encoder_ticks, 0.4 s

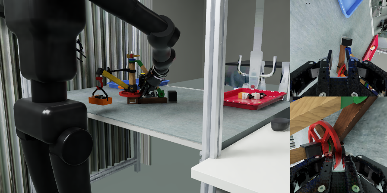R joints -52 -24 84 -67 -37 9 35, 417 -40 46, 6 70 -71, -6 -71 -70, 14. L joints -31 80 -57 -94 67 12 -23, 395 392 207, 60 -44 -67, 54 -39 75, 28. Camera -503 -952 289, 71 68 -19, 69 -72 -1
1455,1769,3002,1286,1622,2147,2451,14,1694,2956,1399,975,2805,2183,1787,28

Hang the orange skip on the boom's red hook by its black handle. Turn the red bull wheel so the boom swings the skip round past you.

1518,1725,2959,1137,1568,2267,2267,8,1696,2968,1400,976,2808,2178,1792,28
